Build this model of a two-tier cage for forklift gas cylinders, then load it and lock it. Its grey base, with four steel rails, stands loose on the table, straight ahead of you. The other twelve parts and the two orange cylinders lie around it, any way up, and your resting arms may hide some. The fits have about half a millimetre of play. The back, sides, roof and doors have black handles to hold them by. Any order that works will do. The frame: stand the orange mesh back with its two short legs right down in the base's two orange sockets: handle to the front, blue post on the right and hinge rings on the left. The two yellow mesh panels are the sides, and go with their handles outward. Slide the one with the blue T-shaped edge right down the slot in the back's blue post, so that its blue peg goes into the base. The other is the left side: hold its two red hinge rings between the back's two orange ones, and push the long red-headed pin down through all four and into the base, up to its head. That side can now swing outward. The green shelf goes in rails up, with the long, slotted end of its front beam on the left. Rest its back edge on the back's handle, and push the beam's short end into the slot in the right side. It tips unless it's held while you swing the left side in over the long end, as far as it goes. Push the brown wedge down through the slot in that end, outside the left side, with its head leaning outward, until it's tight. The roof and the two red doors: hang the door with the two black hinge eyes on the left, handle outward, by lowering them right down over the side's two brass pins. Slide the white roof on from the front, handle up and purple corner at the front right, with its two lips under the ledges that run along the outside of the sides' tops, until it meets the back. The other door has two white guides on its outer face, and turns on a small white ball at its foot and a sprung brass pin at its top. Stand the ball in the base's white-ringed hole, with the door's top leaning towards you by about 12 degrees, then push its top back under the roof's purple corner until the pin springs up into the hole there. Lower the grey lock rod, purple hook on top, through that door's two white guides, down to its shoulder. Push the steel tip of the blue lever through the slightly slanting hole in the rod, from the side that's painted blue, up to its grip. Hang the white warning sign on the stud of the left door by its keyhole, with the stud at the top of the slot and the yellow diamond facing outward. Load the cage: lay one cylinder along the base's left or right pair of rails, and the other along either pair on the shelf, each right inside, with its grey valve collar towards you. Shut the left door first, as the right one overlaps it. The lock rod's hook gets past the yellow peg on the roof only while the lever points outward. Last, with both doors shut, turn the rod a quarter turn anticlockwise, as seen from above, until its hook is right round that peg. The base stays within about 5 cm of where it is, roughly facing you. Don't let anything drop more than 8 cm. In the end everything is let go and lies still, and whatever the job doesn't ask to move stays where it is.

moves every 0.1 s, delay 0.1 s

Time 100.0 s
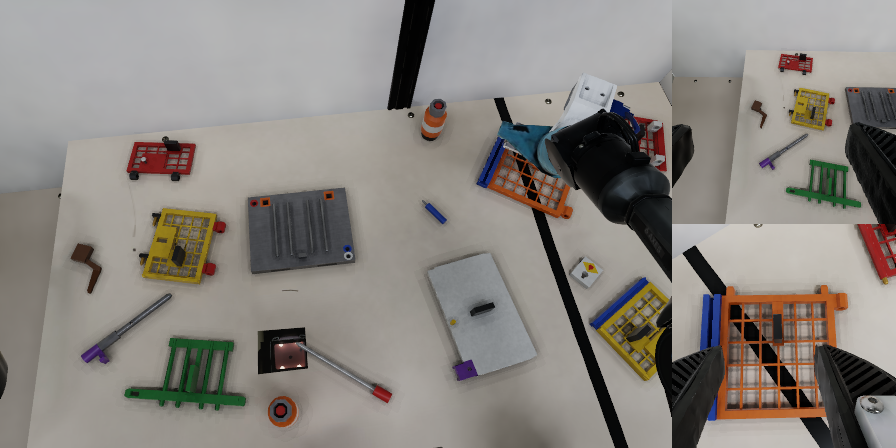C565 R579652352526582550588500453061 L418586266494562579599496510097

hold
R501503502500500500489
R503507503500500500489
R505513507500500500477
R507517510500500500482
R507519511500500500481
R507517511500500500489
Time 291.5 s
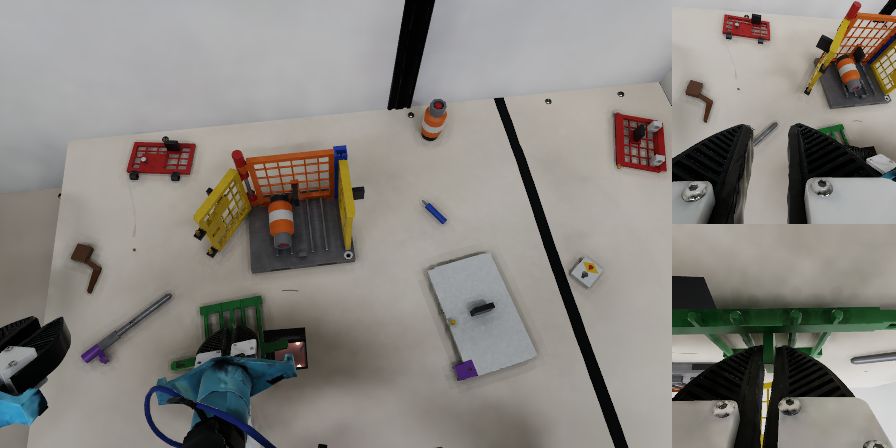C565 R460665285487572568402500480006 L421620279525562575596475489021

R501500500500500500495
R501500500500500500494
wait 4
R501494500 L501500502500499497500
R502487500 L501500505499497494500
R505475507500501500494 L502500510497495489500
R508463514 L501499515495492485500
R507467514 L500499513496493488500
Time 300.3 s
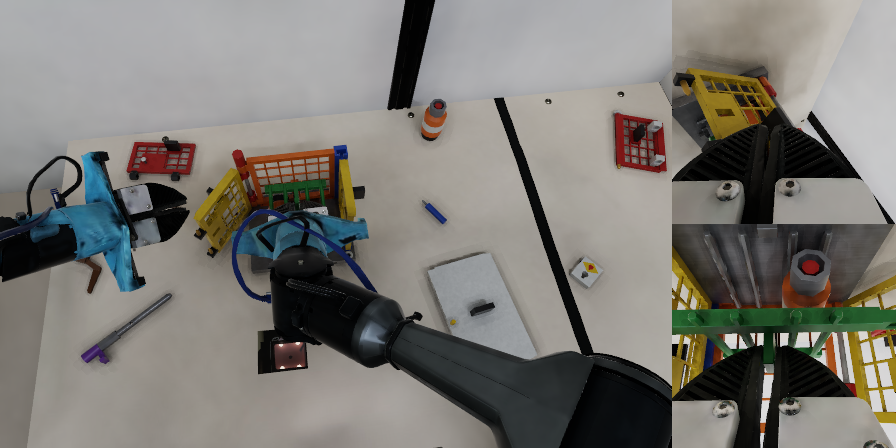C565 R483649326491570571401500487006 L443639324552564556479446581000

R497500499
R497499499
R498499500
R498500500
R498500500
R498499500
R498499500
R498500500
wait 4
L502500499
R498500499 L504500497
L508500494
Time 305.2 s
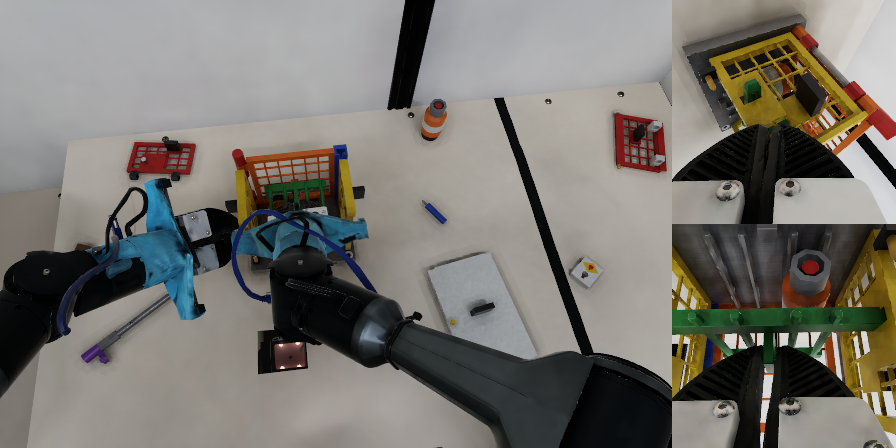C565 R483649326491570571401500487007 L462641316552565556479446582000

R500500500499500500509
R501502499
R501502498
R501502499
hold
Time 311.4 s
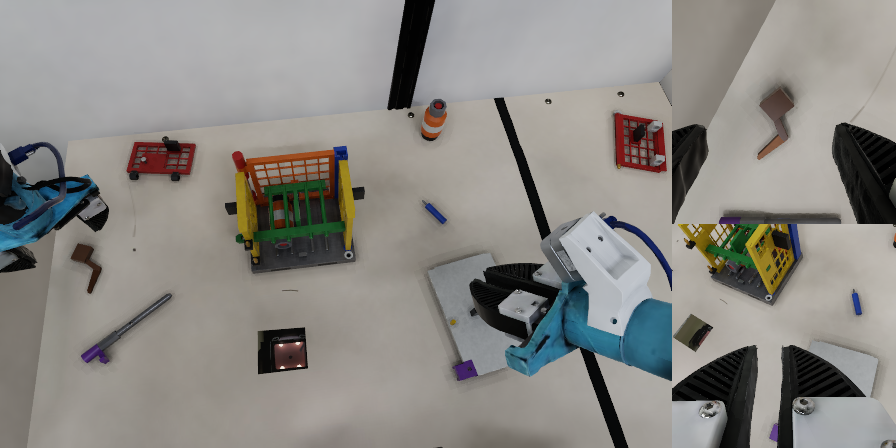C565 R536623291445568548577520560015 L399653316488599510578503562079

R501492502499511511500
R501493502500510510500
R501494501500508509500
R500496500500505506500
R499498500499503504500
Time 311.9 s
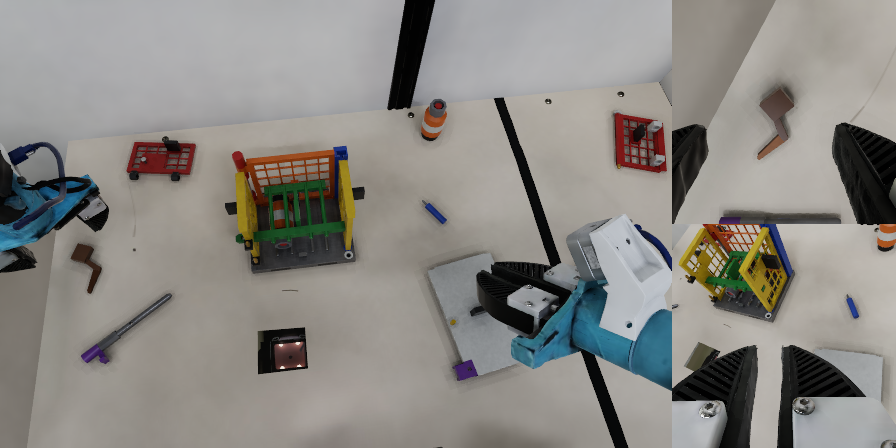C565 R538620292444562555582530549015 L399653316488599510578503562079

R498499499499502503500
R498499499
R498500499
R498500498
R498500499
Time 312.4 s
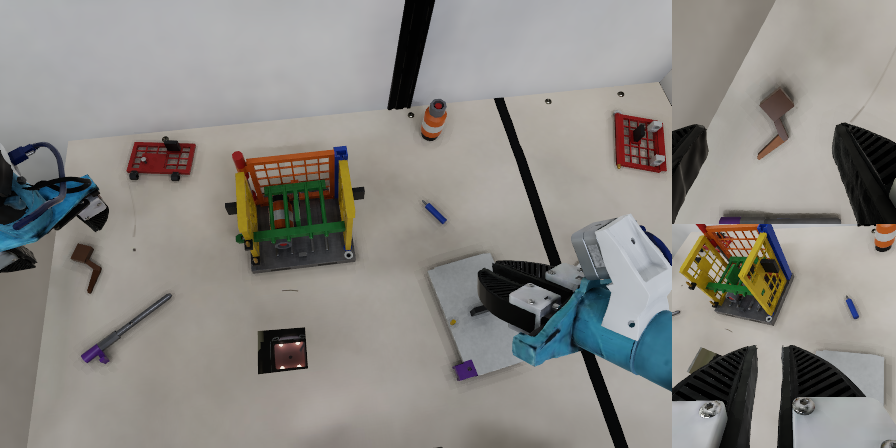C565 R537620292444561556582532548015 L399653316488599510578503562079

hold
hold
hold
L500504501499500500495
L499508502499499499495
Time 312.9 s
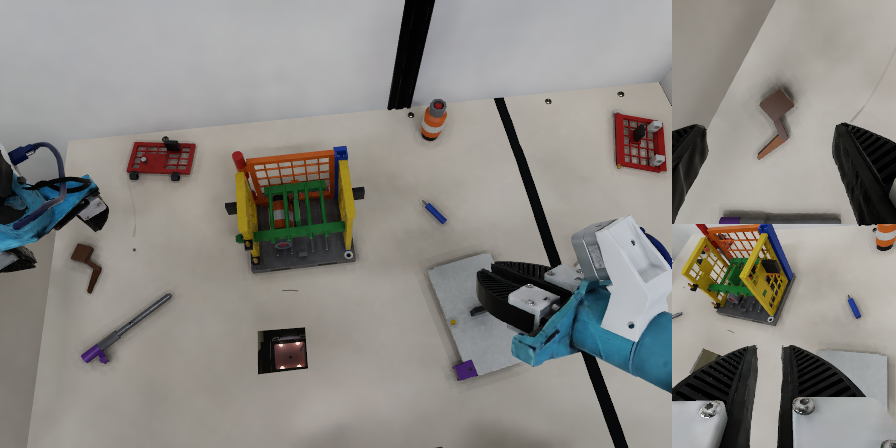C565 R537620292444561556582533547015 L399653316488599510578503562078

L498516503497499499478
L497523505496499499481
L499517506497500499490
L499515507499500499490
L498513508500500500490
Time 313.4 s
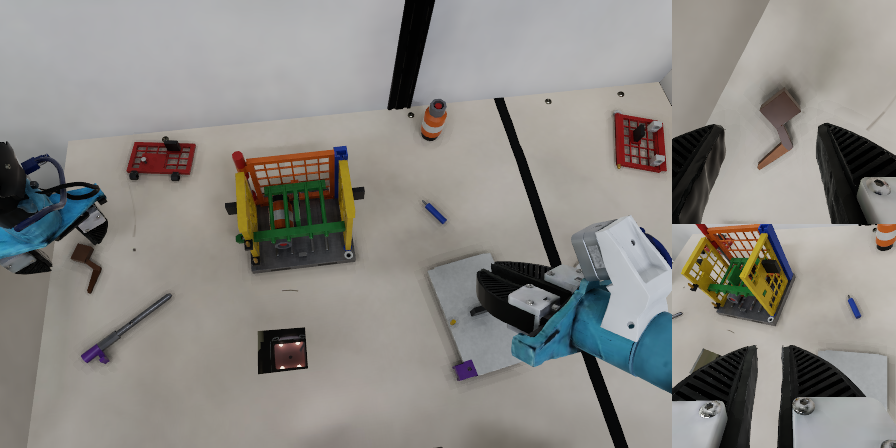C565 R537620292444561556582533547015 L398660315489599504578506562055

L498513508501500500494
L498509509
L498508509
L498508507
L498510506
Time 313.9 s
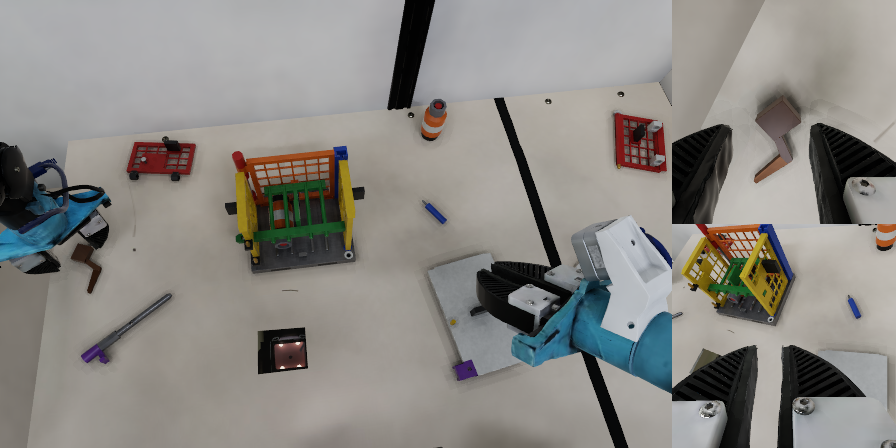C565 R537620292444561556582533547015 L398664316489599503578507562047

L499511505
L499510505
L499509505
L499508505
L499506505
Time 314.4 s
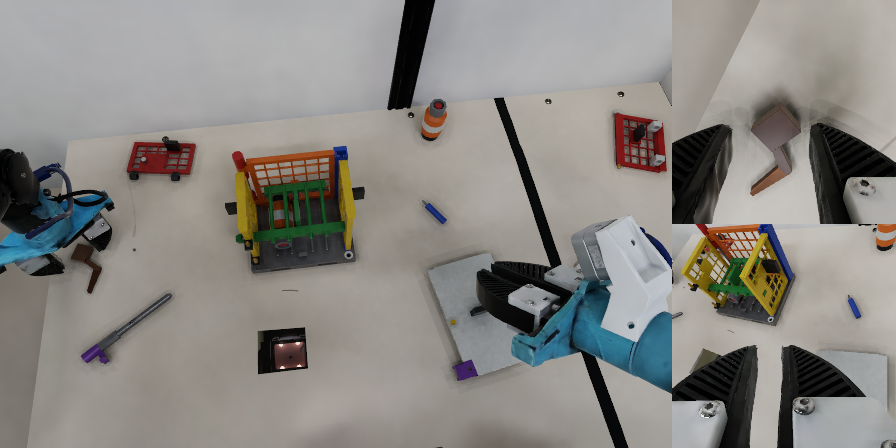C565 R537620292444561556582533547015 L398667316489599503578507562047

L499504505
L499503505
L499502505
L499502505
L499502505
L499501504
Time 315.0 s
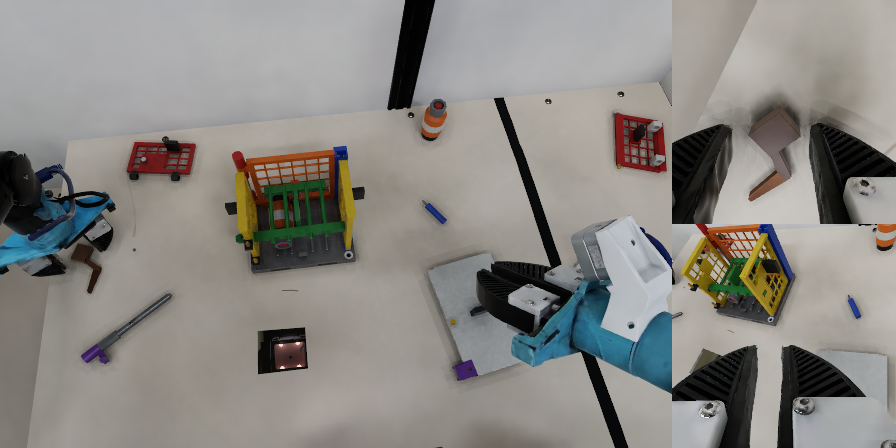C565 R537620292444561556582533547015 L398668316489599503578506562047

L499501502
hold
hold
hold
hold
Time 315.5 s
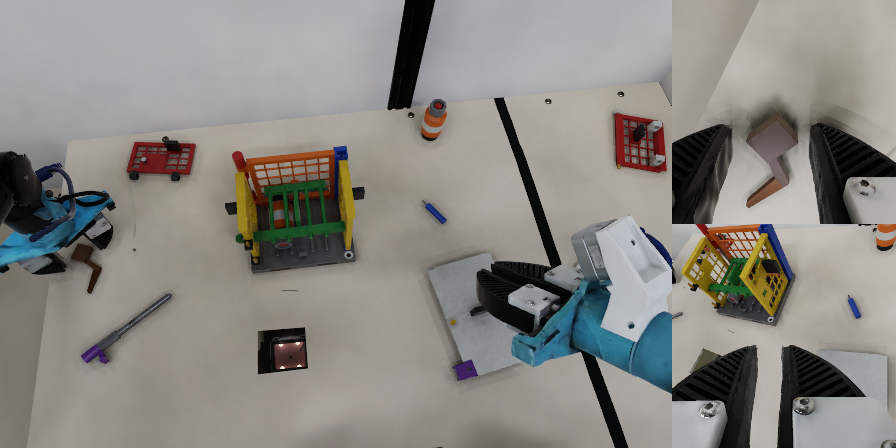C565 R537620292444561556582533547015 L397668317489599505578506562047

L500500500499500500460
L500500500499500500460
L500500500500500500467
L500500500500500500467
L500500500499500500467
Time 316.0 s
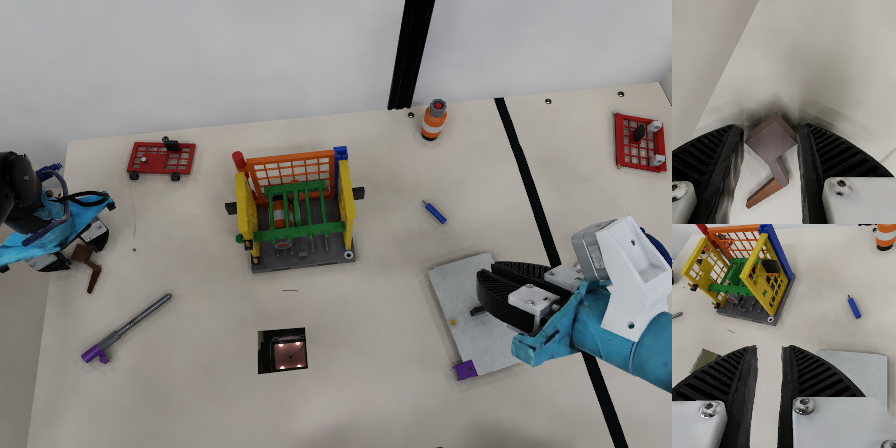C565 R537620292444561556582533547015 L397668317489599505578506562033

hold
hold
hold
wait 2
L501494500
L501488499
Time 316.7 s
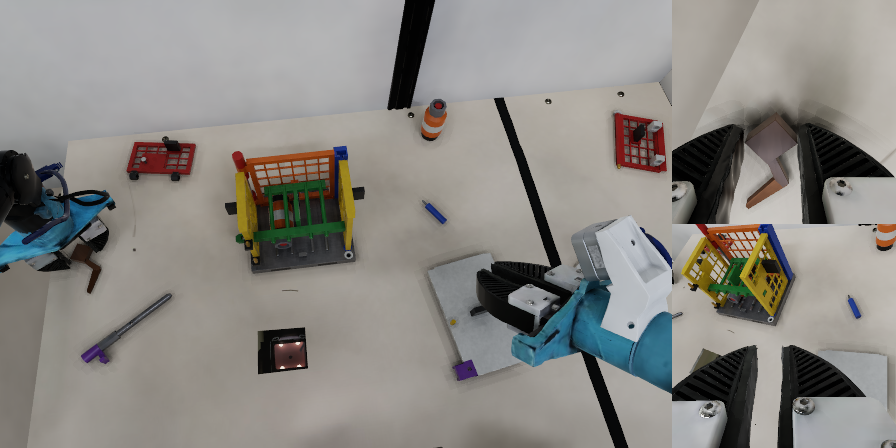C565 R537620292444561556582533547015 L397668317489599504578506562033

L510479498501498499490
L518472496502496499490
L529472492503491498490
L539474490504489498490
L540481487503488498490
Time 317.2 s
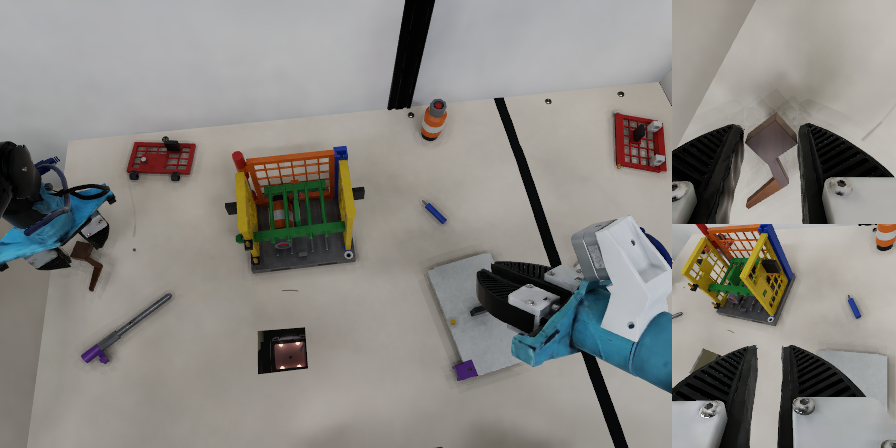C565 R537620292444561556582533547015 L401662316489599504574505567033

L542487482502487497490
L542489479501486497490
L543489478502486497490
L542492475501485497490
L540495472501485497490
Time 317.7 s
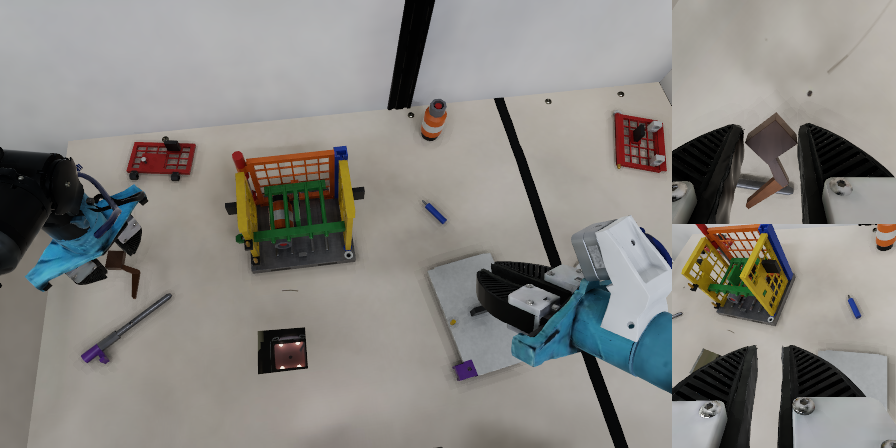C565 R537620292444561556582533547015 L417658310490599505562503578033

L538497470501485497490
L536501468500485498490
L534504467500485498490
L532506466500485498490
L522503477501489499490
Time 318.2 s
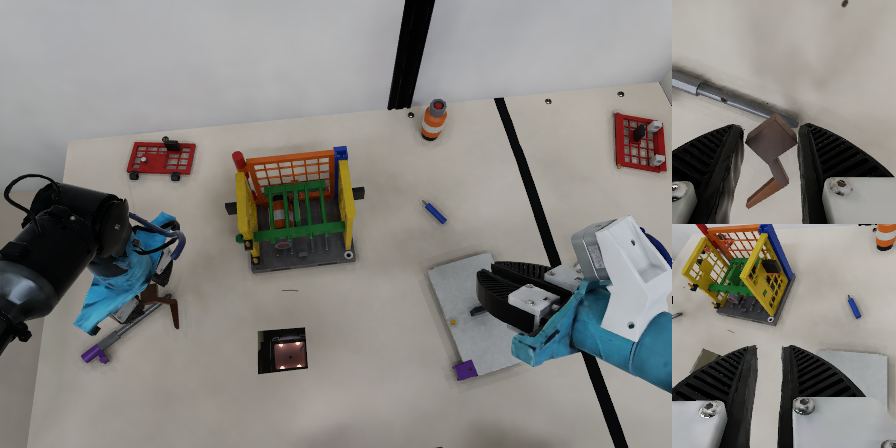C565 R537620292444561556582533547015 L431659297490599500545505589033

L520504477501489499490
L520505472501488499490
L522508466501486499490
L517505475501490499490
L514504477502490499490
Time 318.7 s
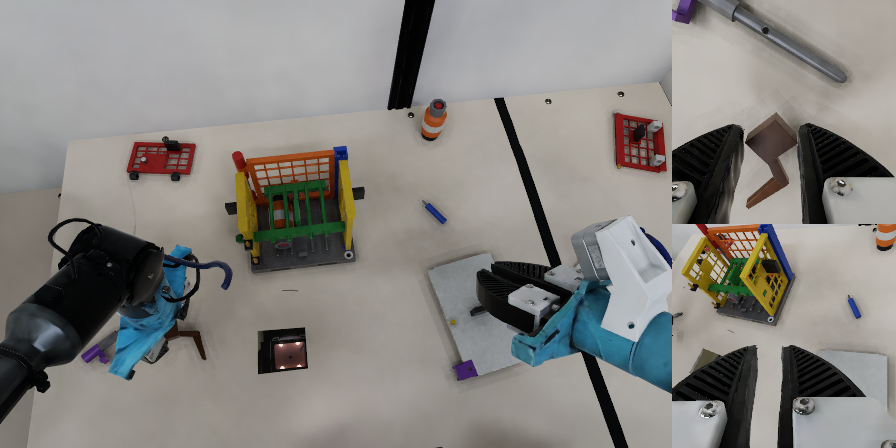C565 R537620292444561556582533547015 L439662285488599497530507595033

L512504479502491499490
L512505477501491500490
L511504480501492500490
L509503483501494500490
L507501487501495499490
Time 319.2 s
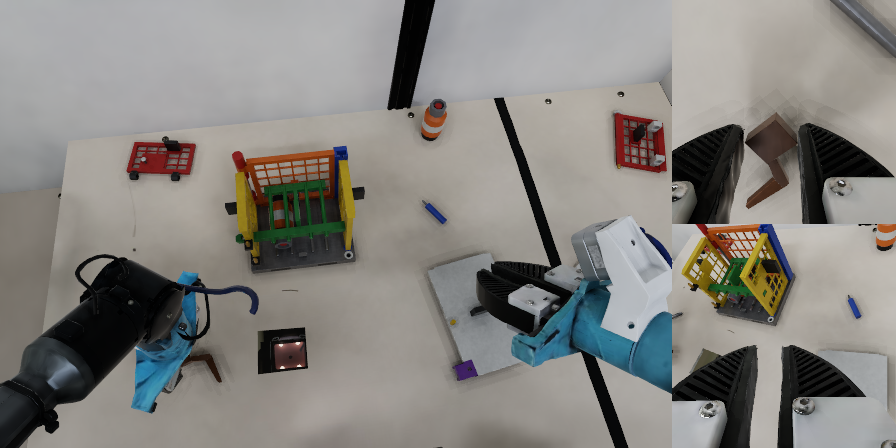C565 R537620292444561556582533547015 L443664277487599496520507598033

L505501489501496499490
L505501490502496499490
L506501490502496499490
L506501490501497499490
L505501490501497499490
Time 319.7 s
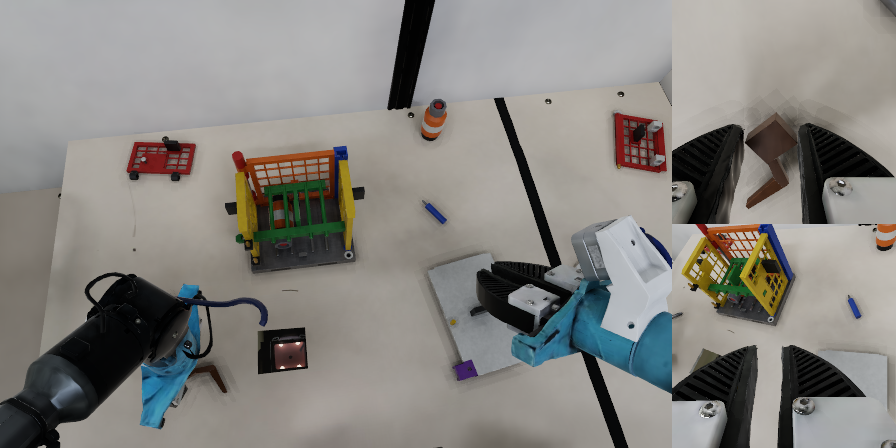C565 R537620292444561556582533547015 L444665273487599495515507599033

L504500492
L503499494
L503499497
L503499497
L503499497
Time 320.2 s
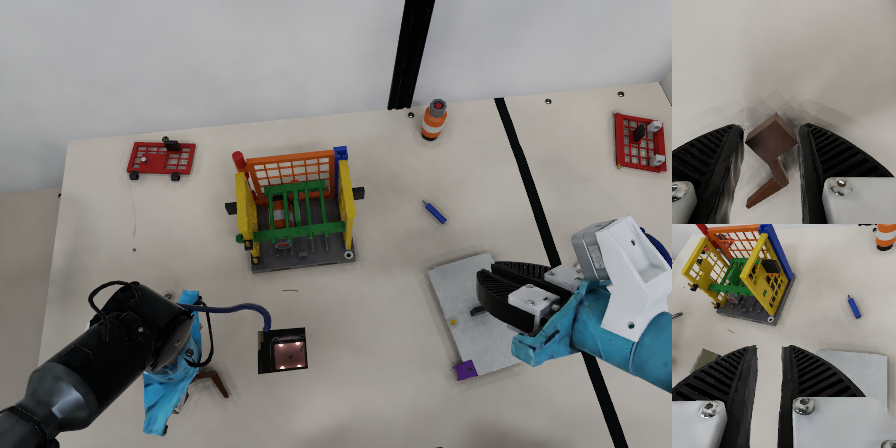C565 R537620292444561556582533547015 L444666272487599495513507599033

L503499497
L502499498
L502500499
hold
hold
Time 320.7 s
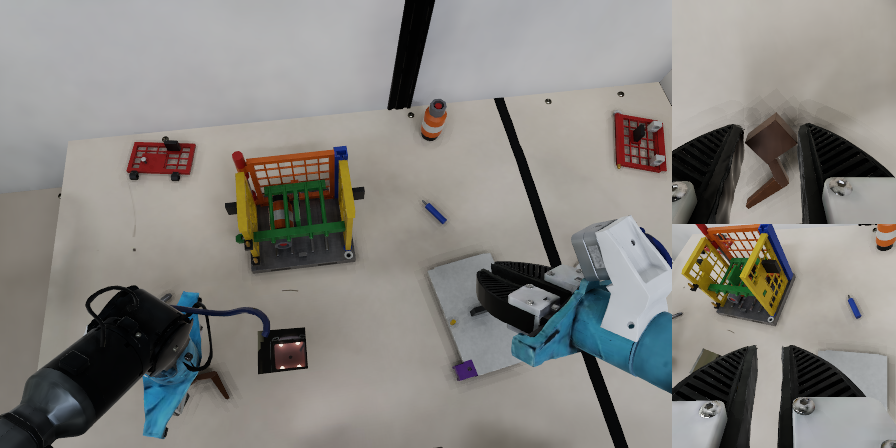C565 R537620292444561556582533547015 L444666271487599496513505599033

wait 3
L500502500
L499504500
L499506500
L499508500
L499507500
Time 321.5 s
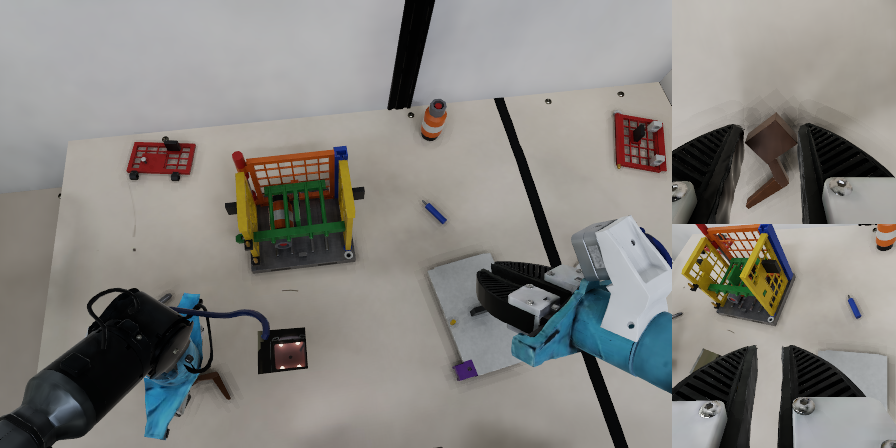C565 R537620292444561556582533547015 L445666271488599497513505599033

L499507500
L499507500
L499507499
L499506499
L498505499
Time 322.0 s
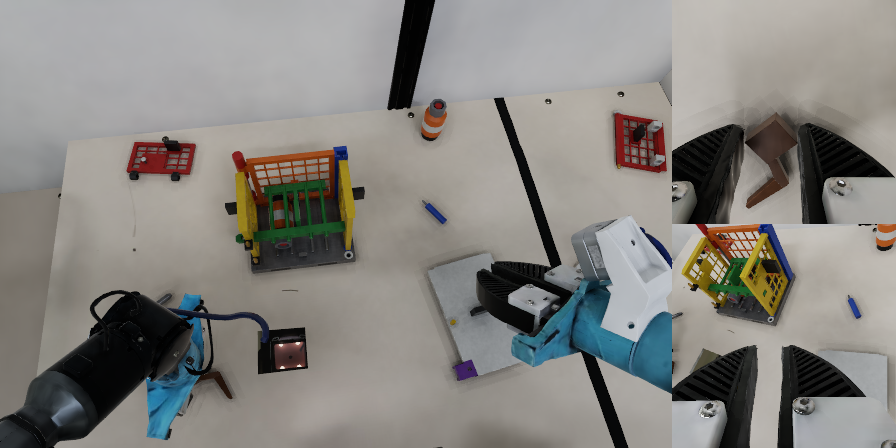C565 R537620292444561556582533547015 L445668271489599498513504599033

L498504499
L498504499
L499503499
L499502499
hold
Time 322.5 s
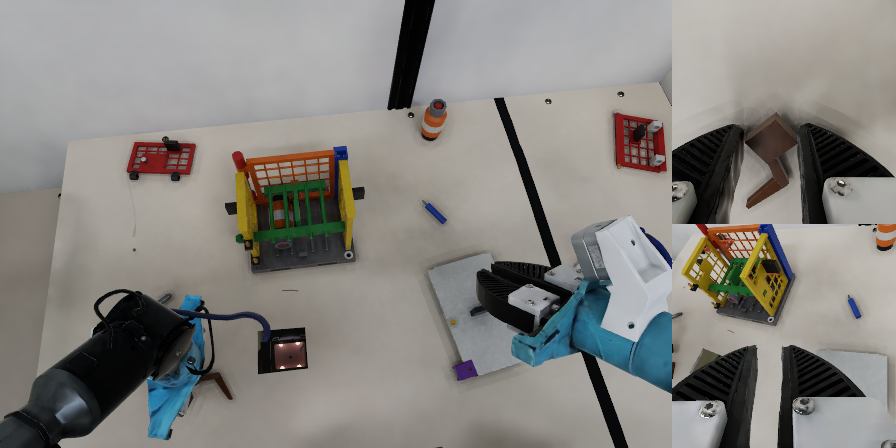C565 R537620292444561556582533547015 L445668271488599497513505599033

hold
L499501500499500501515
L499501500499500501515
L500500500499500500513
hold
L500499502
L500499502
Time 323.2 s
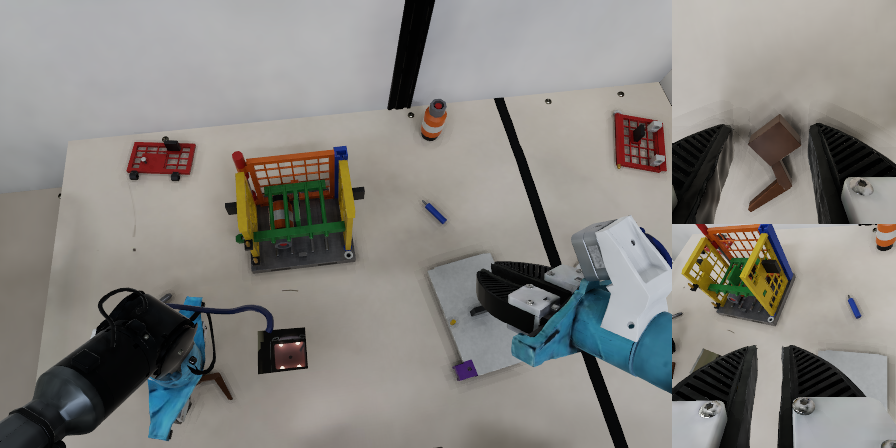C565 R537620292444561556582533547015 L445669270488599495512506599046

L500499502
L499498501499500498500
L497496499498499495500
L496493498496498490508
L495491496494498485508
L495486497495498481511
L497482497496499478507
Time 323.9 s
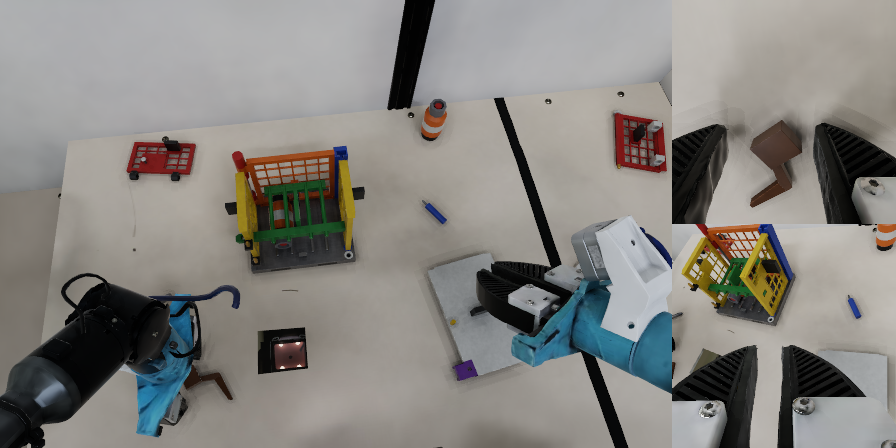C565 R537620292444561556582533547015 L443668270502599489510511599056

L500479500500499477509
L501478503502500477506
L502480504504500482505
L503483503504501487500
L502487501503501493500
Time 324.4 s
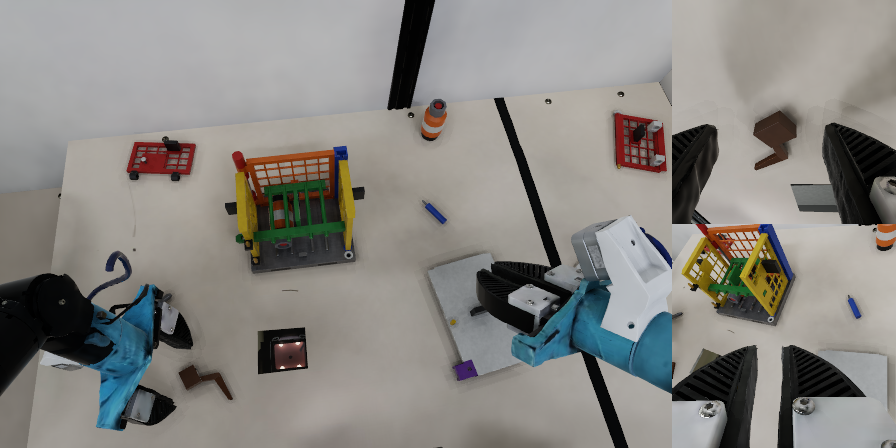C565 R537620292444561556582533547015 L442663272527596490509508599066

L502491499502501496500
L501492498
L501493498
L501493498
L501493498
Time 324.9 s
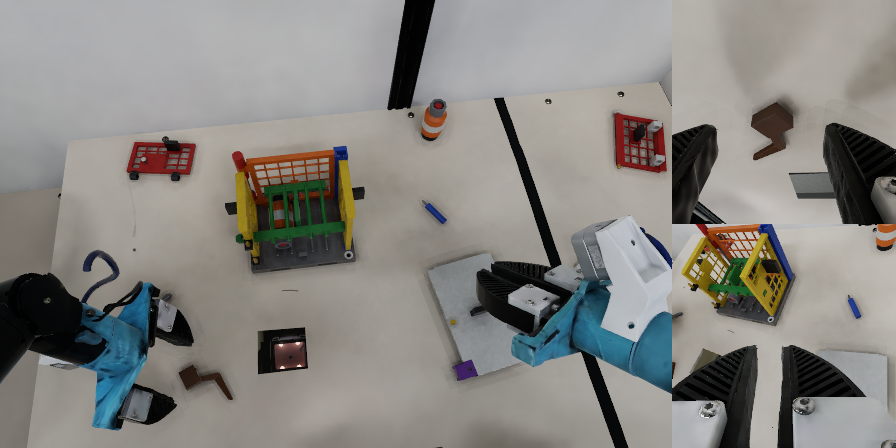C565 R537620292444561556582533547015 L443662272531595491510506599066

L501495499
L500497499
hold
hold
hold
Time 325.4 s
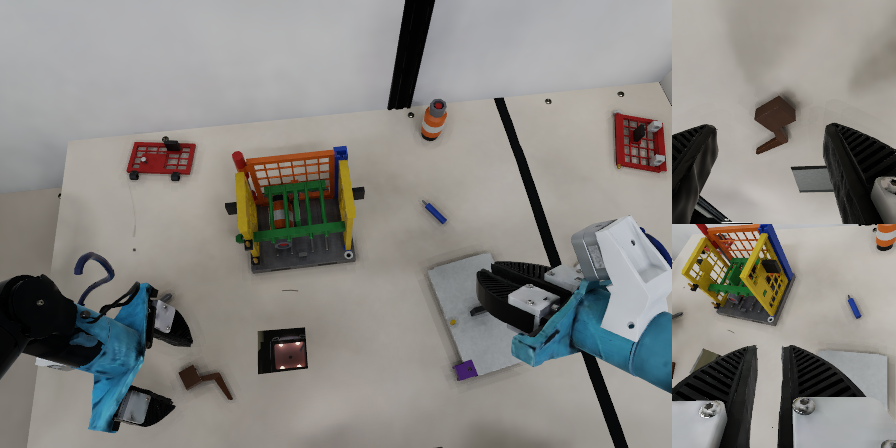C565 R537620292444561556582533547015 L443661272532594492510505599066

hold
L502502500500501500494
L503505500500501500494
L504509500500501499485
L504513500500500499488
L504513502500500500493
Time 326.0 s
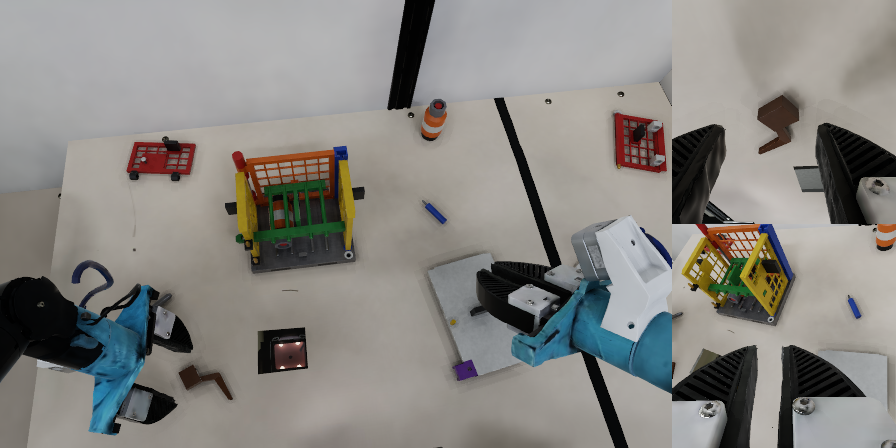C565 R537620292444561556582533547015 L444661271533594491511505599053

L503513503
L503512503
L504513502
L504513502
L504511502
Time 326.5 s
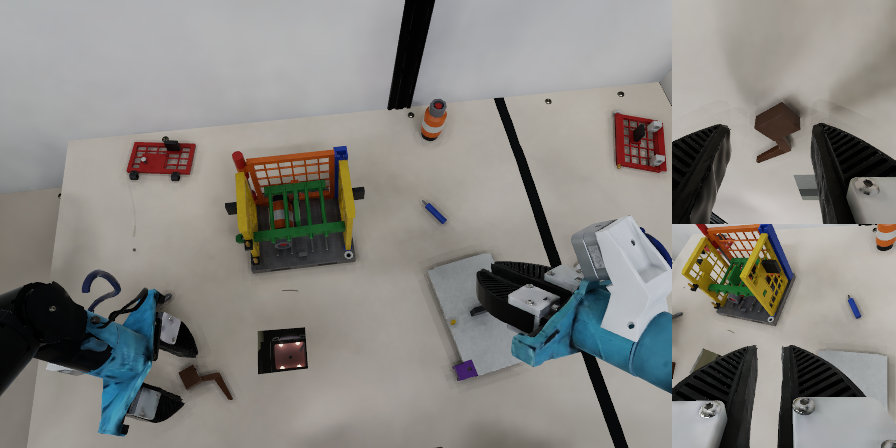C565 R537620292444561556582533547015 L445665270533594491511506599050

L503510503
L502508503
L502507502
L502506502
L502505502
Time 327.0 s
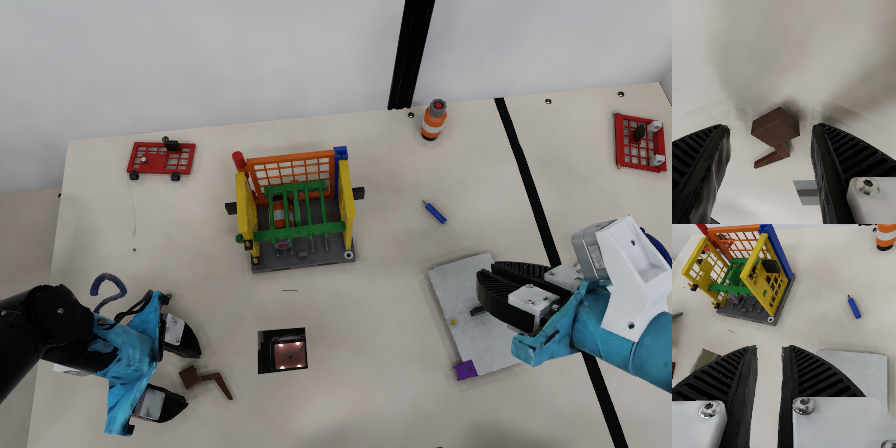C565 R537620292444561556582533547015 L445666271533594491510506599050

L501505502
L501505502
L501504502
L500502501
hold
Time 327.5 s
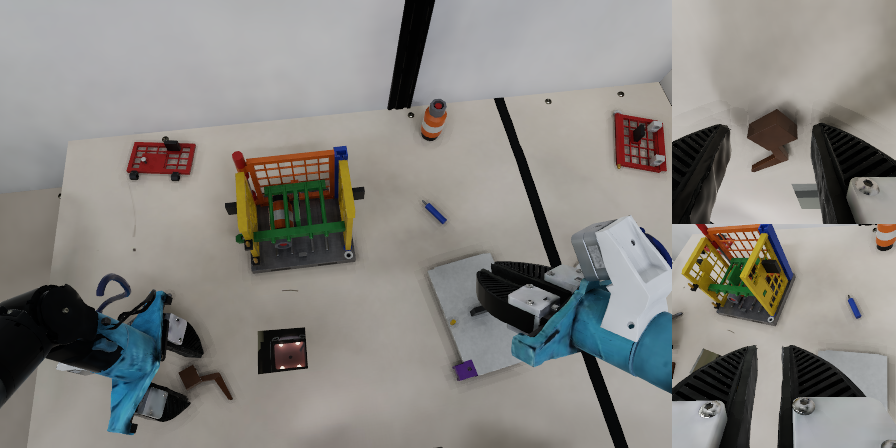C565 R537620292444561556582533547015 L446667271533594491511505599050

hold
hold
L500500500500500500460
L500500500500500500460
L500500500500500500464
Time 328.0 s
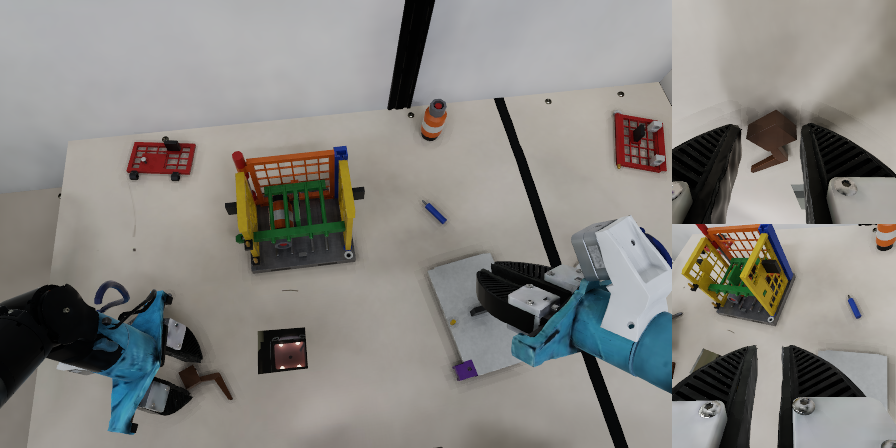C565 R537620292444561556582533547015 L446667271533594491511505599034

L500500500500500500468
L500500500500500500467
L500500500500500500467
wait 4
L500494500
L500489500
L500481504503501500490
L499473510506501501490
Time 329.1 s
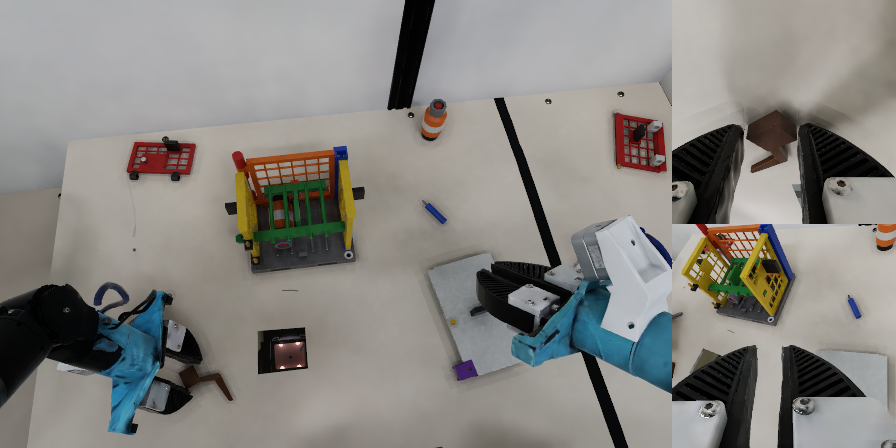C565 R537620292444561556582533547015 L446667271533594491511506599033

L498474522514502503490
L498479531519503504490
L497483538524504505490
L497483544527504505490
L497479546528505506490
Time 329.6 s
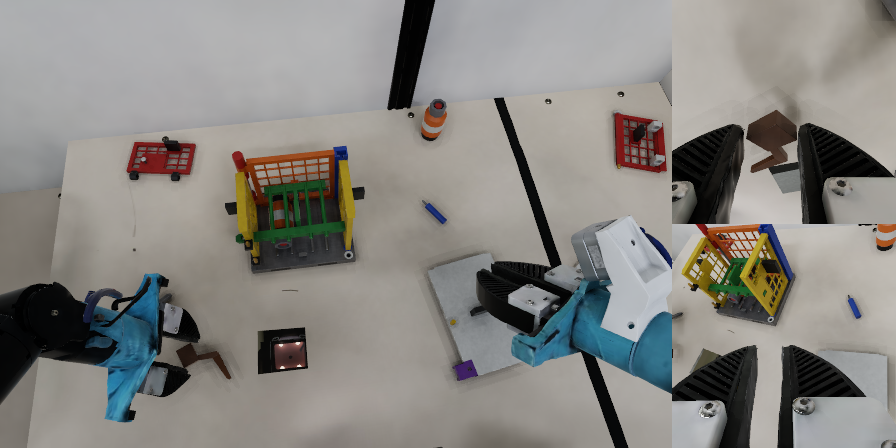C565 R537620292444561556582533547015 L446660279530595507514488598033

L498478543527505506490
L498475541527505506490
L498472540527505506490
L499468538528505506490
L500464537528505506490
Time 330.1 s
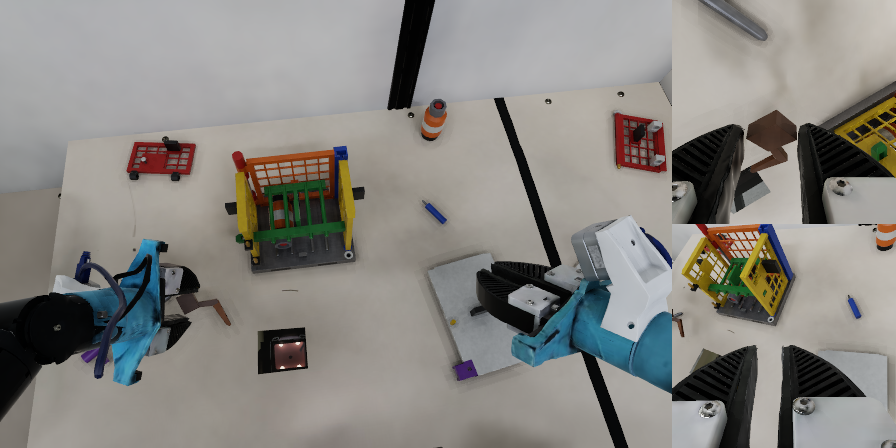C565 R537620292444561556582533547015 L445654296524589538521457588033

L501460536528505506490
L501457534528504506490
L501456531528504506490
L502456529528504507490
L502465524527505509490
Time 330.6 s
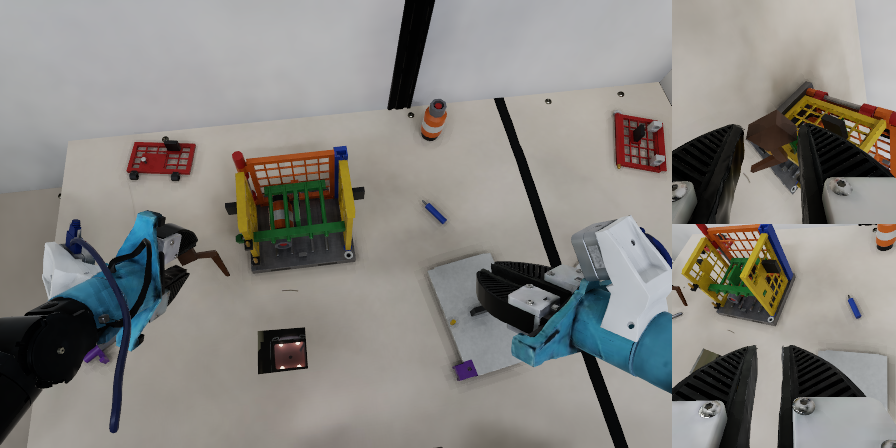C565 R537620292444561556582533547015 L446641308521573565530432567033

L503474520526505510490
L504482514526506511490
L506485510526506512490
L506485506526506513490
L505484503525505513490
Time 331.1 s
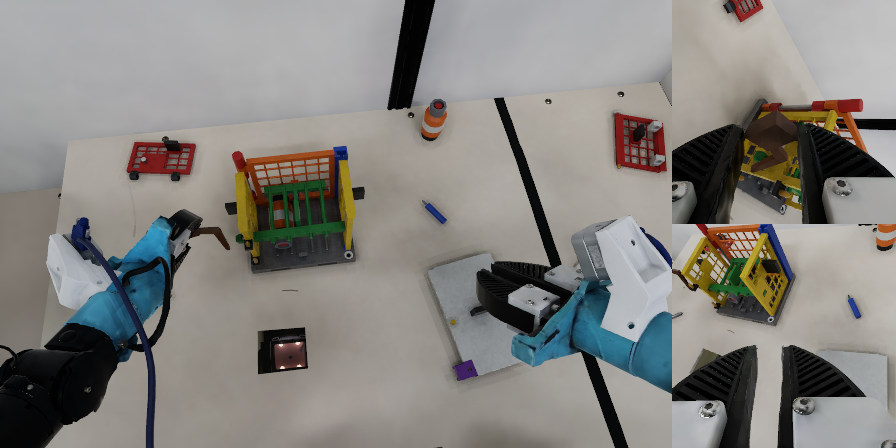C565 R537620292444561556582533547015 L448636314519552583546420539033

L507484500524506512490
L510484498523507512490
L512485501518506509490
L512487504514504506490
L512490506510503504490
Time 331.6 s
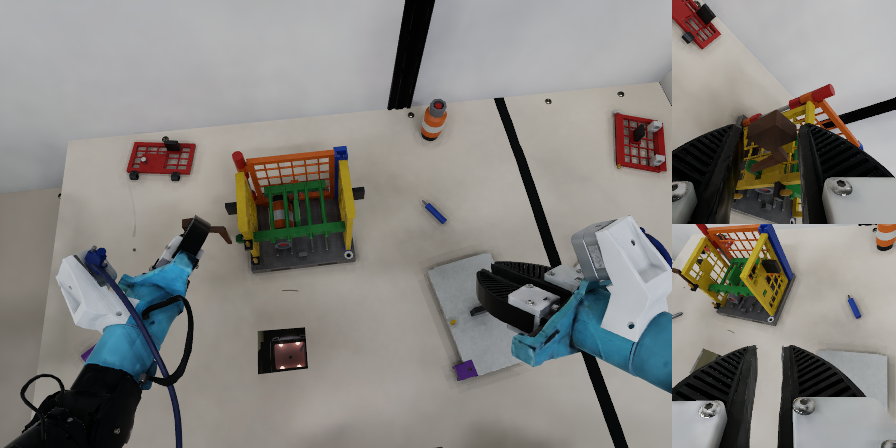C565 R537620292444561556582533547015 L451634313519532593559421515033

L509491505508502503490
L507493506505501501490
L507494506504500500490
L506494507503500500490
L505491507504500500490
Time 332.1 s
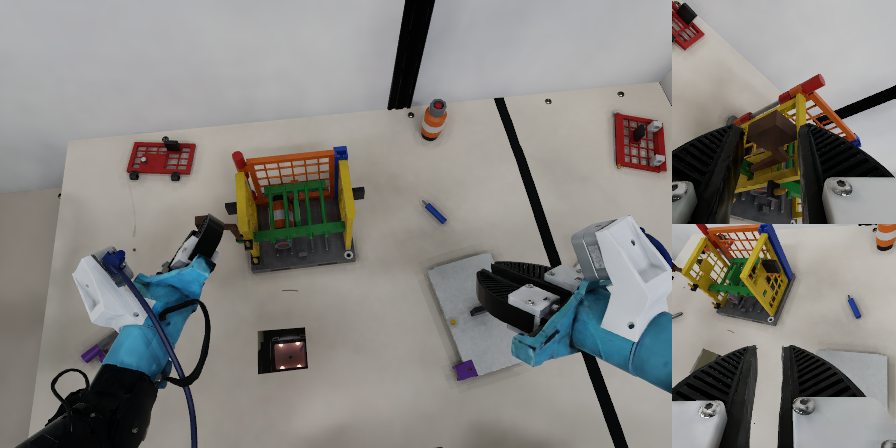C565 R537620292444561556582533547015 L455636314521529593562423511033

L503488507505500499490
L503487506505500499490
L502486505504500499490
L502487505504500499490
L503487505504500499490
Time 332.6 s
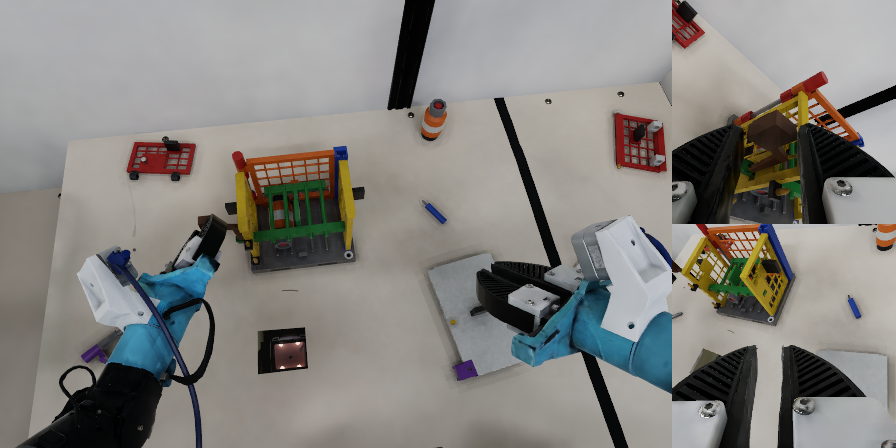C565 R537620292444561556582533547015 L455636315521529594563423510033

L502489504503500499490
L501492502
L500495501
L500496501
L500497500
L500497500
L500497500
L500498500
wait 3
L500501499
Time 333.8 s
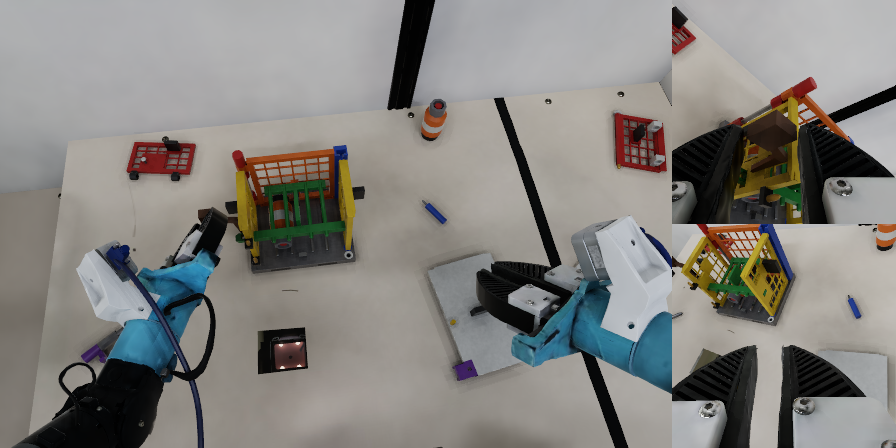C565 R537620292444561556582533547015 L455634316521527594562422508033

L500503499
L500507498500499500490
L500510497
L500511497
L500511497498499501490
L500511498
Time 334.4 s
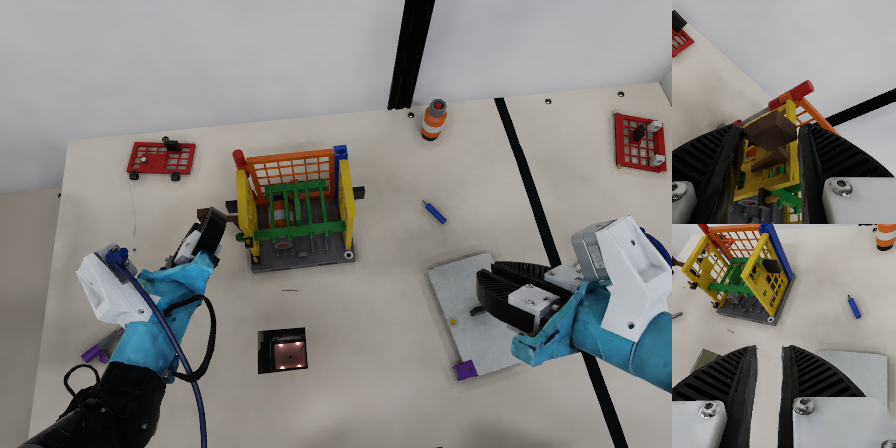C565 R537620292444561556582533547015 L455633316520524595561421508033

L500512498
L500511498
L501513498
L501513498
L501514497
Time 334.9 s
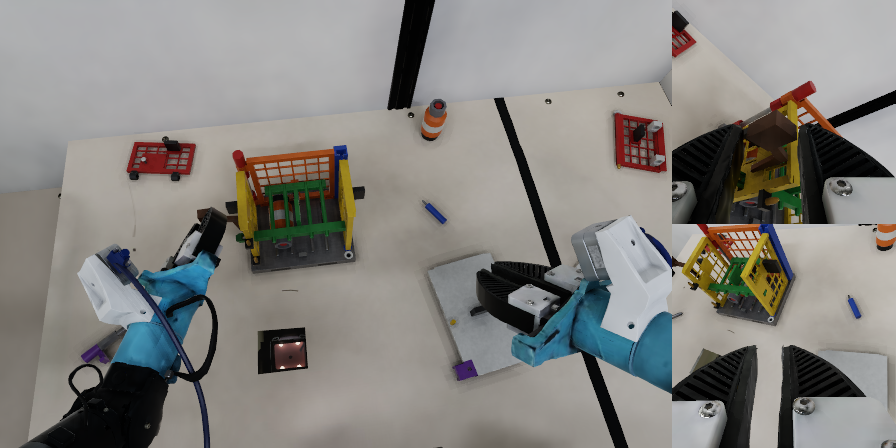C565 R537620292444561556582533547015 L455634316519524595561421508033

L501514497
L500513498
L500511498
L500509498
L500508497
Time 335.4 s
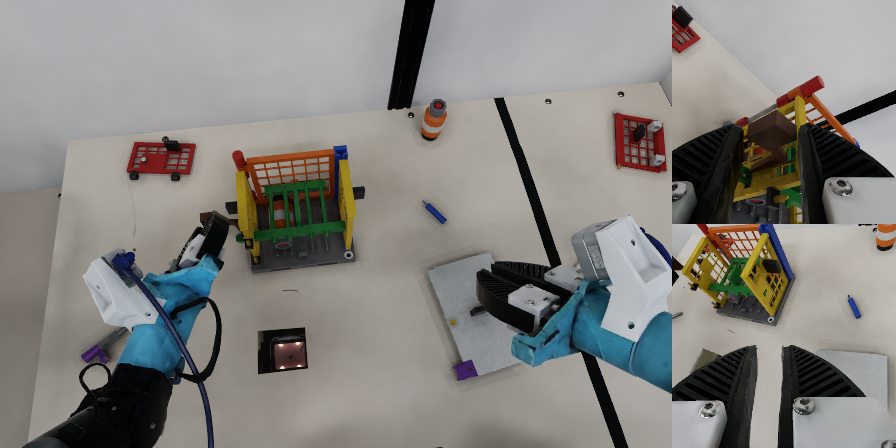C565 R537620292444561556582533547015 L455636316518525595561422508033

L500508497
L500508498
L500508498
L500506498
L499504499
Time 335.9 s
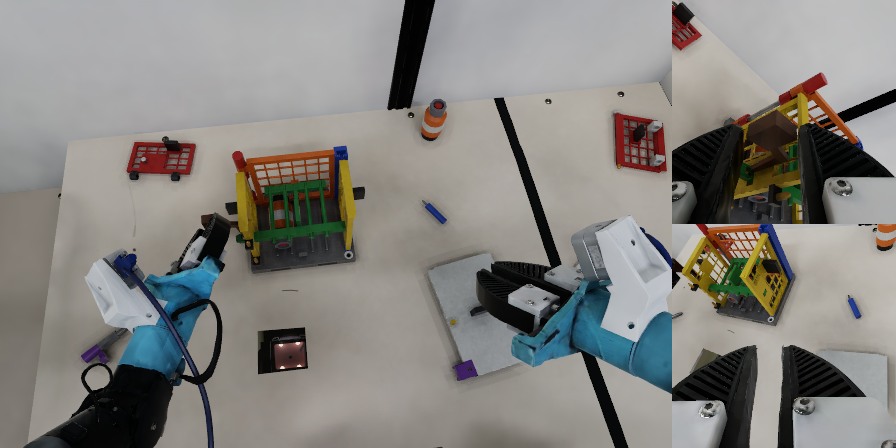C565 R537620292444561556582533547015 L456637315519525595562422509033

L499504499
L499504499
L499503499
L499503499
L499503499
L499503499
L499503500
L500503499
L500502499
L500502499
L500502500
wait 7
L499500500
L497498499
L498497499500500500490
L499496498
L499497498
L499497498
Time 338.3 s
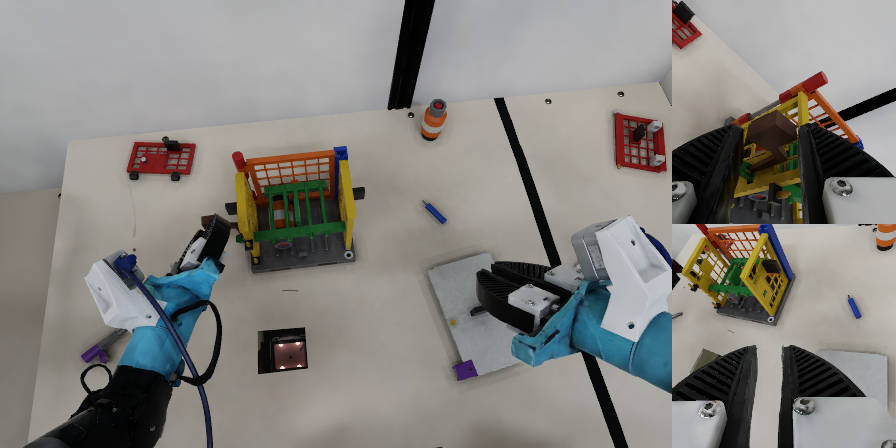C565 R537620292444561556582533547015 L456638315519527594562422509033

L499490501503500499490
L500486503505500498490
L500486503505500498490
L500487503504499498490
L500488502504499498490
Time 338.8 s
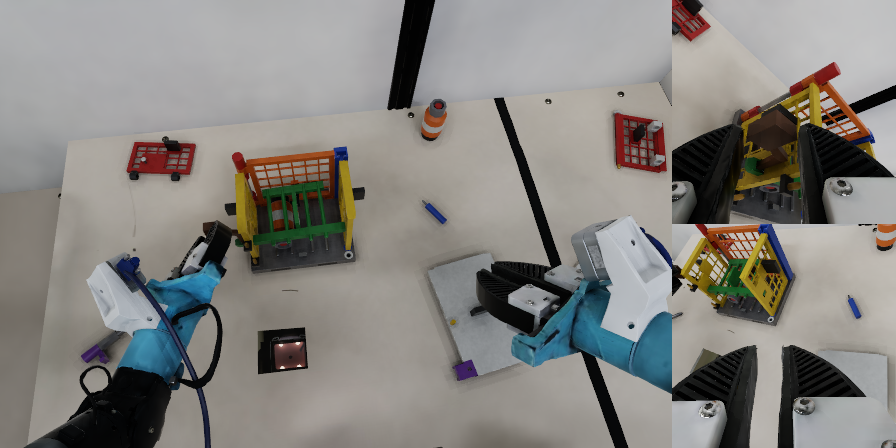C565 R537620292444561556582533547015 L455640314520529594563423511033

L500489502504499498490
L500492502503499499490
L499495502
L500497501
hold
